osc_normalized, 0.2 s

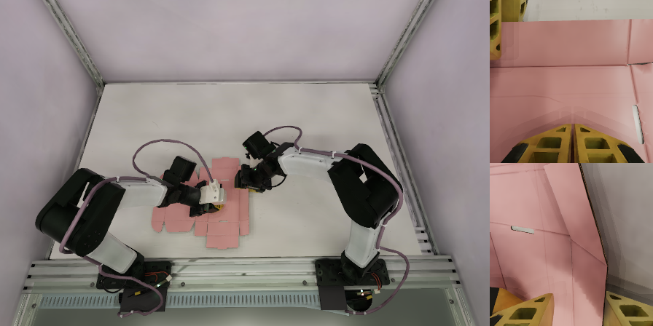R 262 -4 24, 0 47 -88, -1 -88 -47, 30. L 204 73 15, -1 -73 -68, -100 3 -2, 0. Camera -112 -3 852, 49 -1 -87, -1 -100 0

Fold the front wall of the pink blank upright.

[0.000, 0.000, 0.000, -0.002, 0.010, 0.008, 1.00, 0.000, 0.003, 0.000, 0.000, 0.000, 0.000, 1.00]
